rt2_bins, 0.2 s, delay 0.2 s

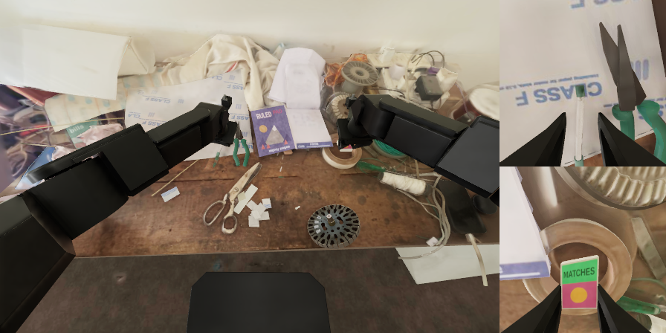R 605 -256 48, 6 -1 -100, 1 -100 1, 33. L 644 119 18, 25 -6 -97, -26 -97 0, 33. Base. Camera 218 27 600, 49 1 -87, 1 -100 -1

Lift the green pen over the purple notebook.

0 126 129 126 129 129 129 181 128 128 128 128 128 128 205 128 128 128
